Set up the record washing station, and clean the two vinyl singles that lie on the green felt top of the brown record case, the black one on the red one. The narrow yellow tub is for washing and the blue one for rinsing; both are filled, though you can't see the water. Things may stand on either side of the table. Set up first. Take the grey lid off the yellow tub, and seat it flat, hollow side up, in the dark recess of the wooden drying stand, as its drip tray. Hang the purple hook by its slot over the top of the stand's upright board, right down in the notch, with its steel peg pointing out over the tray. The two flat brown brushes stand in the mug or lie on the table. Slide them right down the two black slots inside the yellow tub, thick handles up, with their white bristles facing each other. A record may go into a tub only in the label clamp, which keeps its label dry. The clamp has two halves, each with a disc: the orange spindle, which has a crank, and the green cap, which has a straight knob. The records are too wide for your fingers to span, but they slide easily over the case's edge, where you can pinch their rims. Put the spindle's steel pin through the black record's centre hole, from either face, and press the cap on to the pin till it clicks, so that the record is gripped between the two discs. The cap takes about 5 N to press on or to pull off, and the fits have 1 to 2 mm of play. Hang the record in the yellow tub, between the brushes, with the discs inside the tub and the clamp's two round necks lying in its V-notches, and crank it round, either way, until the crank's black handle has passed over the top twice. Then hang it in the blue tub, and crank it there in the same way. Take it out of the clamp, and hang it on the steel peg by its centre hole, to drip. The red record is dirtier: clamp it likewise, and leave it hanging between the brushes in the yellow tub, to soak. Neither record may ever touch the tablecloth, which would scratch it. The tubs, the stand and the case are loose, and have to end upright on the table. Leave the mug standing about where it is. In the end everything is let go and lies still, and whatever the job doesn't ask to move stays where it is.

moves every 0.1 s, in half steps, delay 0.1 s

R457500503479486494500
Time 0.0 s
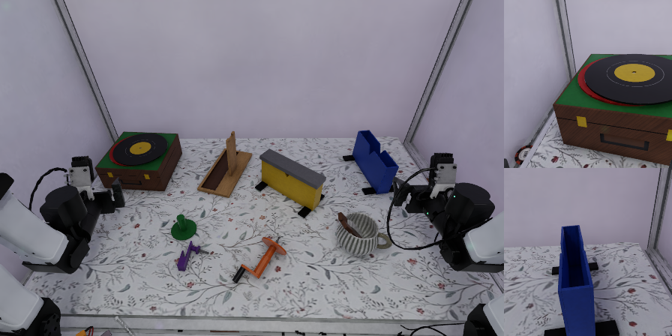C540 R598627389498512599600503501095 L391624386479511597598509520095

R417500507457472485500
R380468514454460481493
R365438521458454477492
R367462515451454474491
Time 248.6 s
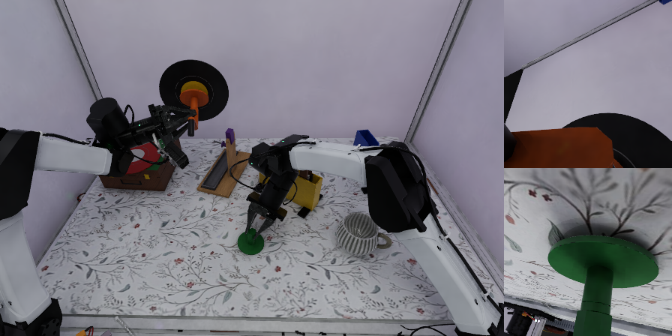C540 R491647357454577456586527457023 L460585402592486537494588547020

R508508499
R508508499
R508506501
R508506501
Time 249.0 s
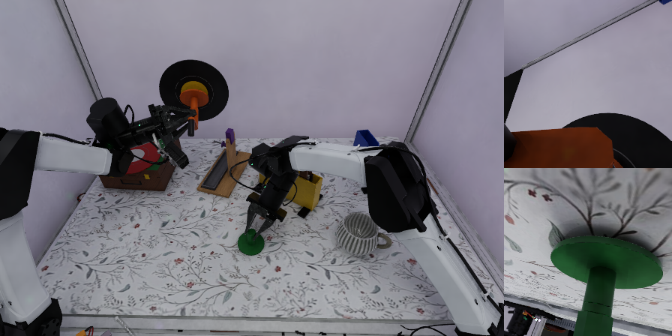C540 R491647357454577456586528457023 L460585402592486537494588547020

R506506501502500496517
R506506501502500496517
R504500502502500498511
R495488506
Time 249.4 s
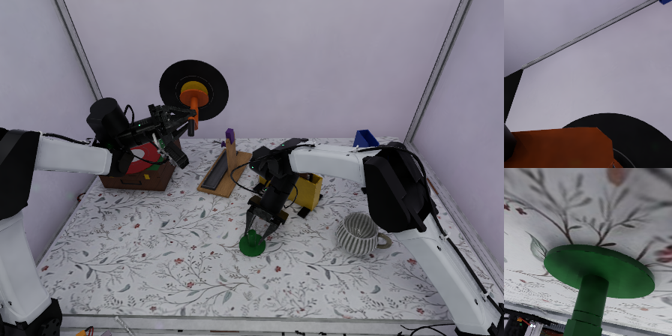C540 R492650357456578456587525457039 L460585402592486537494588547020

R493486505
R491486505
R491486505502500504522
R491486505502500504522
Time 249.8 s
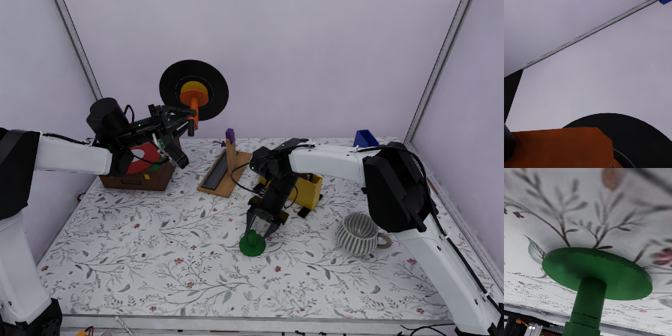C540 R493650357457579456587524457043 L460585402592486537494588547020

R494488503502500504515
R498494500
hold
hold
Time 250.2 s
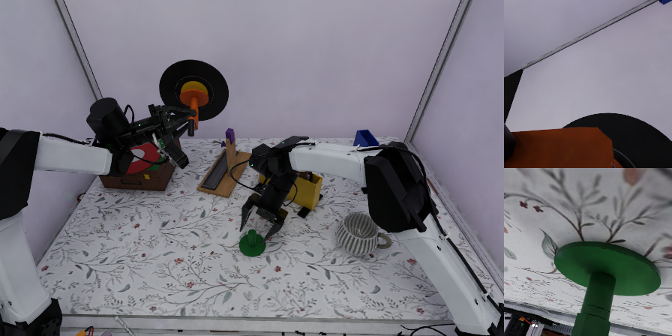C540 R492649358456579457587526458060 L460585402592486537494588547020

R503498494496500500500
R507498491
R510476497
R515454506498500498500
R514436516510498497500
R513426528523496497500
R518430520545490491500
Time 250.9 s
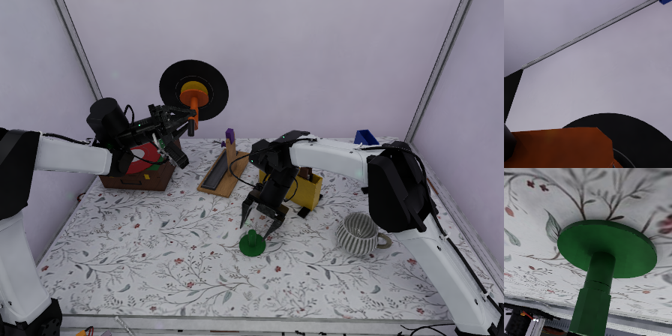C540 R492644358456579457587525458060 L460585402592486537494588547020

R522428517564486483500
R519416510583482481500
R507408505595476483500
R503422510601476483500
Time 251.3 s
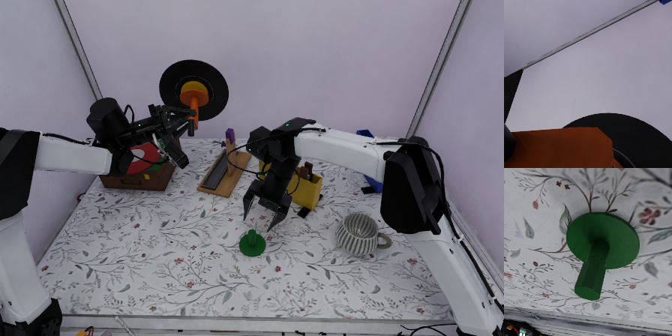C540 R495636358465590474591526469060 L460585402592486537494588547020

R503442523603478484500
R506466533603482482500
R504476539605484484500
R500484538604484486496
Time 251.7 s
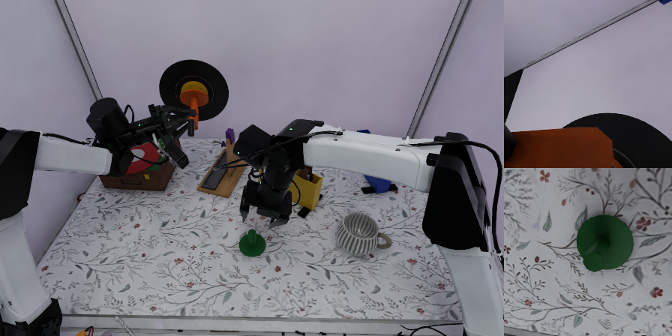C540 R496630353475597508597525494060 L460585402592486537494588547020

R496486538604484488500
R492488537598486491500
R492492537593486493500
R492488535585490496500
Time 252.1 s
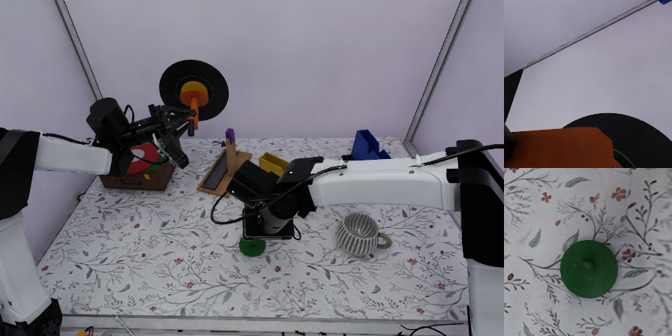C540 R498637351482589541598513514057 L460585402592486537494588547020

R494484534579492499500
R493476529568494502500
R495472526558494503500
R493460525546498505500
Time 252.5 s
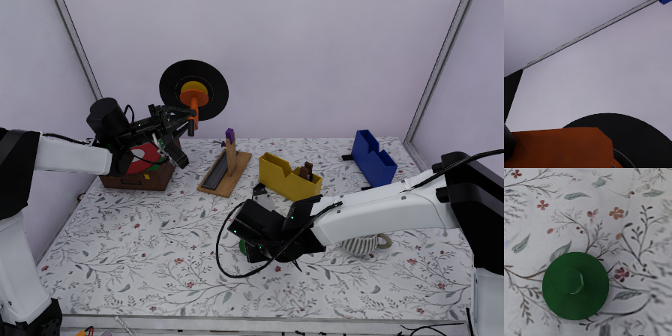C540 R499645350484577562597500525057 L460585402592486537494588547020

R491454525535502508500
R491448525527504509500
R496454522521506508500
R498458516517504508500
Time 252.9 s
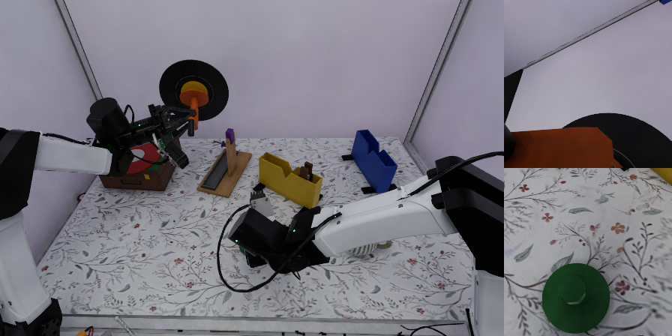C540 R498644352482571569596498527057 L460585402592486537494588547020

R498460516517504508500
R501464512515504506500
R501476508512504503500
R502490504506502501500
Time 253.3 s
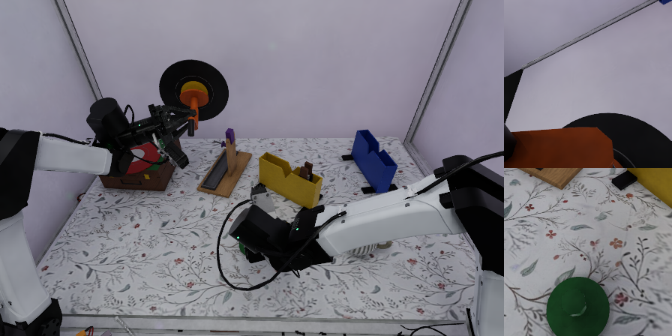C540 R498640353481566573597500526057 L460585402592486537494588547020

R504502500
R504508500
R502508500
R500504500
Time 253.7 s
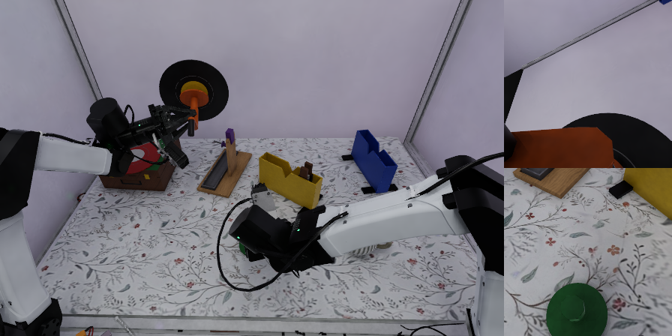C540 R498639354481564575597499526057 L460585402592486537494588547020

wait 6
R487524509
R476542517
R471550521500500502500
R471556525
R475546523498500502500
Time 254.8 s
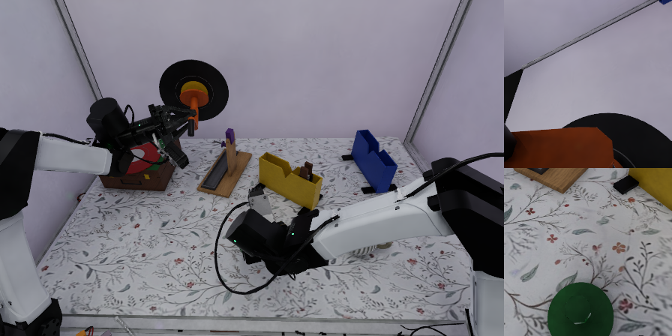C540 R496643354481564574597498526057 L460585402592486537494588547020

R477534528
R479526524
R479524522
R482524520
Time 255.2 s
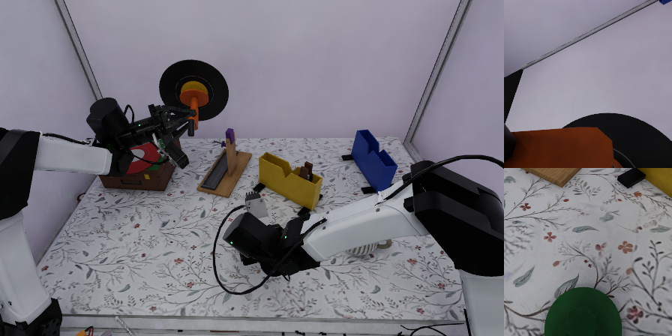C540 R495648357482564575597498525057 L460585402592486537494588547020

R481524522
R483524524
R485524522
R486522519
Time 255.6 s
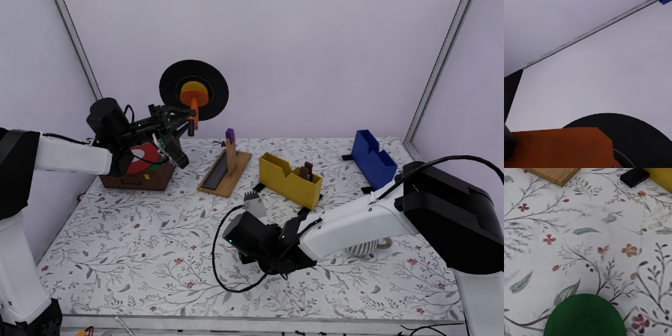C540 R494650359482564575597498525057 L460585402592486537494588547020

R486518515
R487514511
R487512509
R487512509
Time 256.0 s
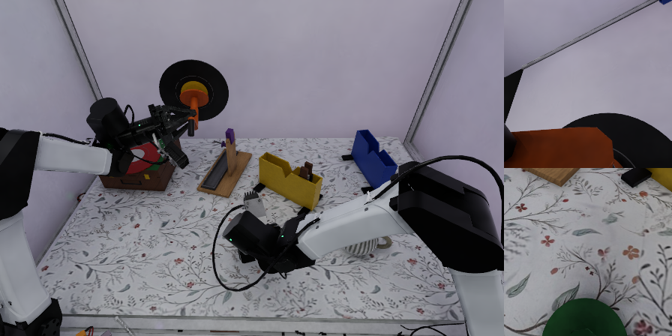C540 R493651360482564575597498526057 L460585402592486537494588547020

R491512507
R495508506
hold
hold
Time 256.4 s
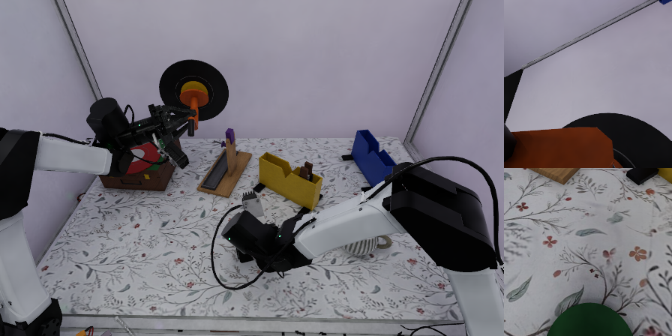C540 R492652361481565574597499526057 L460585402592486537494588547020

hold
hold
hold
hold
R502500498500502498478
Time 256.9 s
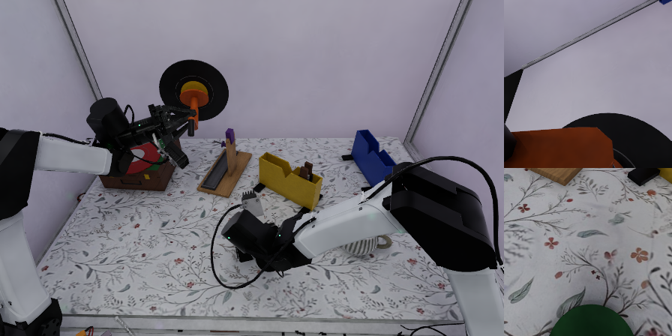C540 R492652361481565574597499526057 L460585402592486537494588547020

R502500498500502498479
R502500498500502498473
R506504499500502498486
R508506499500502498490
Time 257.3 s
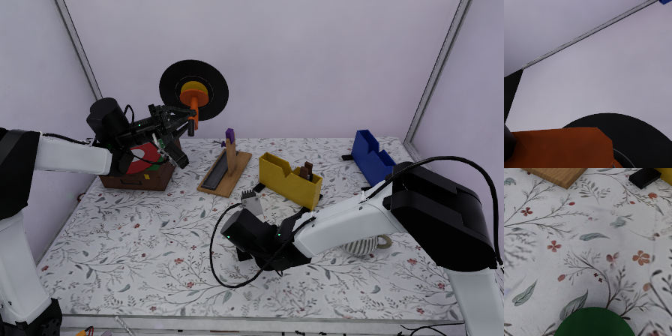C540 R491651361480564574597500526028 L460585402592486537494588547020

R508506499
R508506499
R508506499
R508504501500502498476
R508506501500502498476
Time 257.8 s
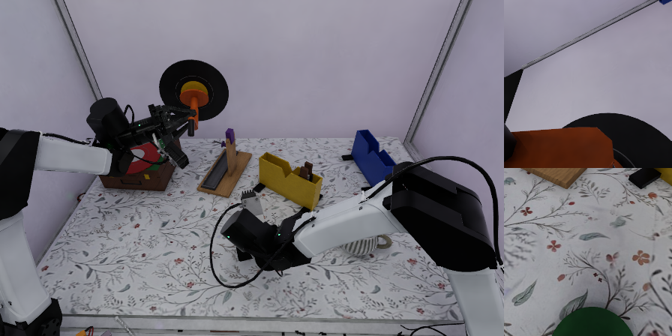C540 R491651361480564574597500526022 L460585402592486537494588547020

R506506499500500498481
R506506499500500498481
R506506499500500498481
R508508497498500496490
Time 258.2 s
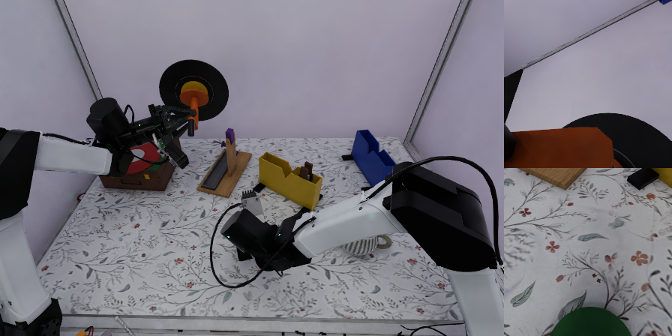C540 R492651361481564575597500525020 L460585402592486537494588547020

R511510495497500494490
R509486491497498494490
R507460489497498494490
R503434490
R498406496498498500490
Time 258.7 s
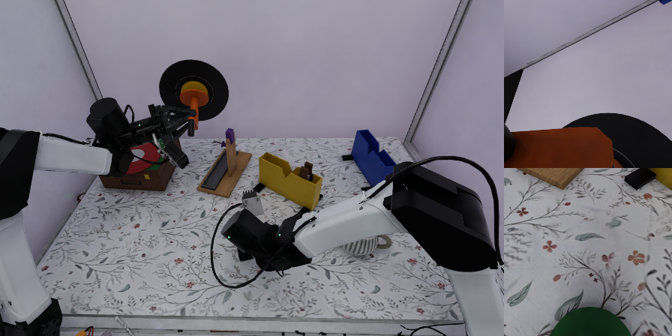C540 R493651361482565574597498525020 L460585402592486537494588547020

R492408499
R486414502503500512490
R481428504504500515490
R479440504505500513490
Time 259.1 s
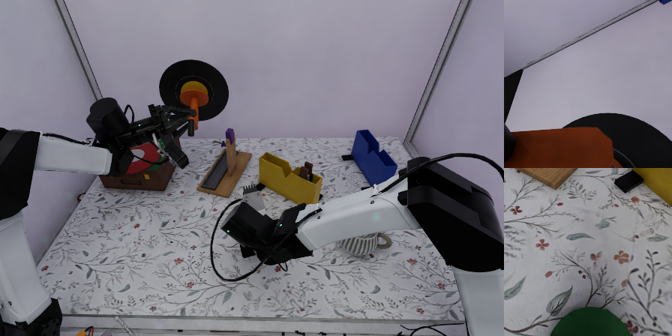C540 R495647361485567573597493525020 L460585402592486537494588547020

R479442504504500515490
R477442505504500515490
R477444503504500515490
R484456502505498513490
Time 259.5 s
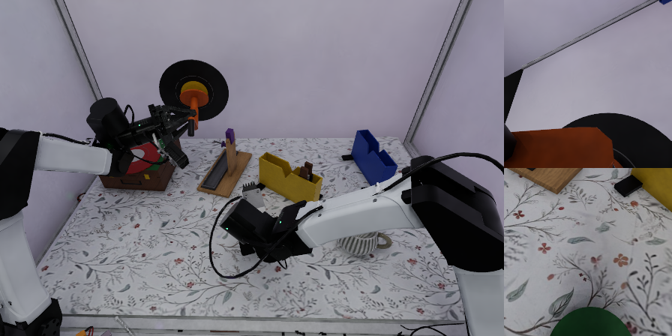C540 R493643361484566574597496525020 L460585402592486537494588547020

R490476499503498508490
R496498496
R496512496
R498516496
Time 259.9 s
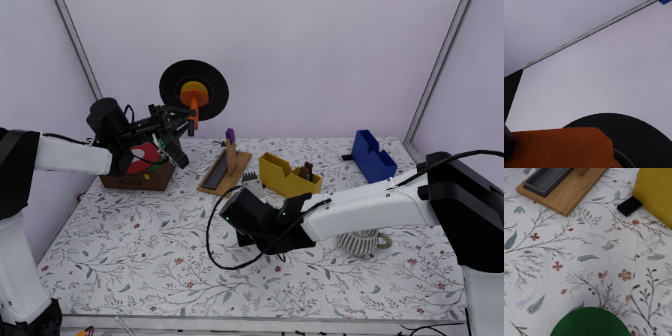C540 R492638362481564575597500525020 L460585402592486537494588547020

R498516496
R500516496
R503516494
R502516496
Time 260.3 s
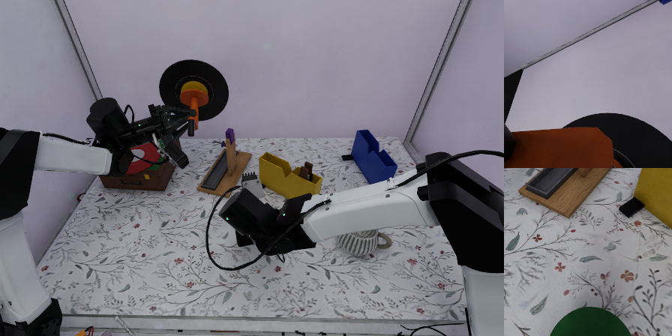C540 R492638362480563575597500525020 L460585402592486537494588547020

R502512498
R500510500
R500508500
R500508498
R516484500490496503490
R532458500483490508490
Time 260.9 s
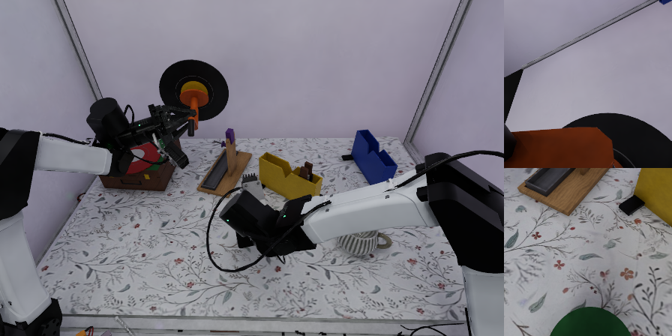C540 R492638361480564575597500525020 L460585402592486537494588547020

R542442499478488514490
R552408504480488520490
R551386512481492524490
R549392508481490524490
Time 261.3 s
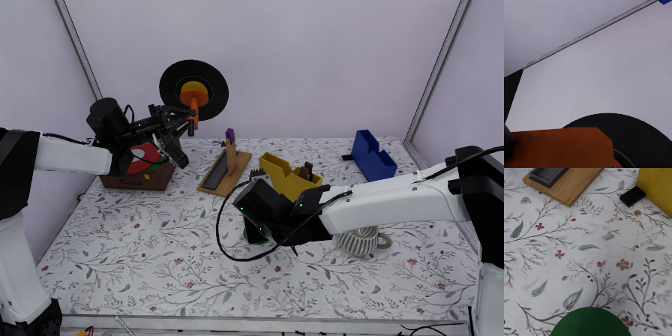C540 R497633360473569568595508530020 L460585402592486537494588547020

R552404500480488520490
R553412498480486520490
R555414496480486518490
R553410496480486520490
